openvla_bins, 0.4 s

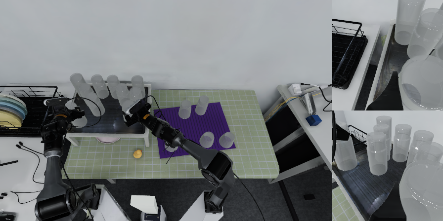R -172 -10 893, -70 -36 62, 67 -62 41, 68. L -444 -4 888, -16 -34 93, 98 -13 13, 60. Camera 1084, 2 -52 -86

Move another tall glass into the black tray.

72 108 146 128 139 148 117 121 104 147 128 128 130 100
